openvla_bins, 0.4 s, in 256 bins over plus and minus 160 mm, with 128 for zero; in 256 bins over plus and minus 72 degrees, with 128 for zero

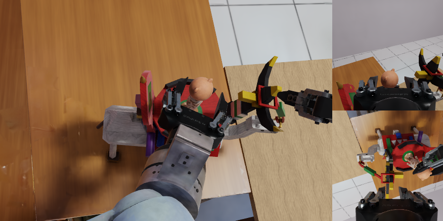R 185 -18 565, -35 -21 91, -90 -18 -39, 30. L 60 -35 613, 25 -58 78, 92 40 0, 60. Camera 872, 14 -34 -93

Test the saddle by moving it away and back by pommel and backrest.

128 128 128 128 128 128 74 122 142 110 128 128 128 151
